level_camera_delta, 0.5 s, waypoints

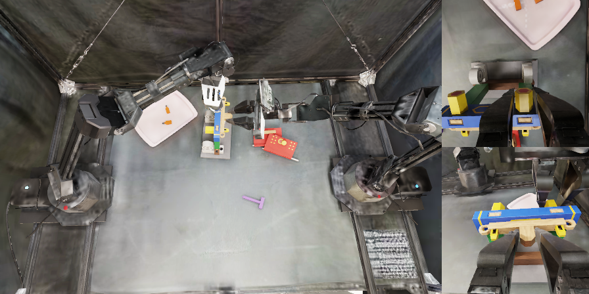R 35 706 370, -96 27 7, 8 3 100, 19. L -32 709 418, -23 97 0, 5 2 100, 22. Camera 869, 1 94 35, 100 -1 0

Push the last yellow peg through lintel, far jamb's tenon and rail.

R500500499500500500515 L500500500501500498515
